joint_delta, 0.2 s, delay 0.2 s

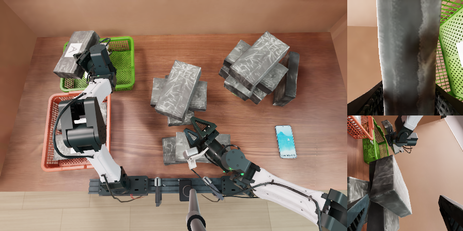R joints 58 47 5 44 13 -77, 196 -17 231, 72 69 3, 14 -20 97, 88. L joints 5 116 71 19 -49 68, 502 432 176, 51 81 -30, -12 -28 -95, 48. Camera 15 26 913, 31 2 -95, 0 -100 -2

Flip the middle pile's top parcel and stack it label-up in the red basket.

R606642484640734410501 L489548596384392382455
